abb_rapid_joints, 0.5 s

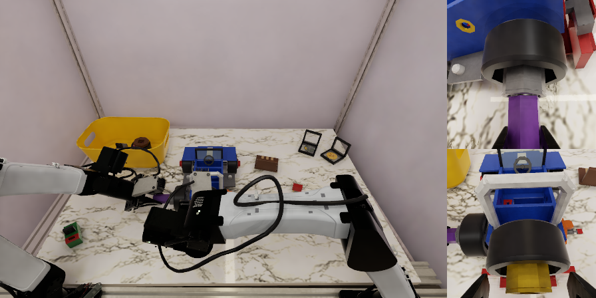R joints 84 127 113 -65 55 78, 190 45 150, 83 1 -56, 0 -100 -2, 67. L joints -19 86 38 -9 38 65, 278 206 59, 23 -70 -67, -96 -4 -29, 28. Camera -161 -1 647, 76 0 -65, 0 -100 1
T_ROB_R: MoveAbsJ [84.0,127.5,113.4,-65.0,54.8,78.0], vmax, fine, tool0;
T_ROB_R: g_MoveTo 66.9;
T_ROB_L: MoveAbsJ [-18.7,86.3,38.2,-9.0,37.7,65.4], vmax, fine, tool0;
T_ROB_L: g_MoveTo 28.1;

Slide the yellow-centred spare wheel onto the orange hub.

T_ROB_R: MoveAbsJ [83.7,129.5,112.7,-64.5,54.0,77.6], vmax, fine, tool0;
T_ROB_R: g_MoveTo 66.1;
T_ROB_L: g_MoveTo 0.0;
